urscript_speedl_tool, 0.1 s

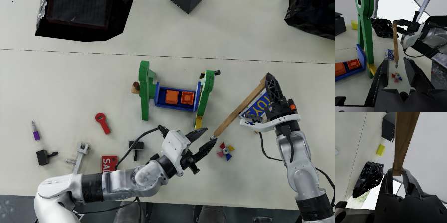R 231 669 239, -19 10 98, -45 -89 0, 18. L 93 706 116, 80 14 58, 59 -32 -74, 29. Camera 834, 0 97 24, 100 0 0

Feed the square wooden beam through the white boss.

speedl(in_tool([0.000, 0.000, 0.000, 0.00, 0.00, 0.00]), a=5) # right
rq_move(255) # right
speedl(in_tool([0.000, 0.000, 0.000, 0.00, 0.00, 0.00]), a=5) # left
rq_move(169) # left
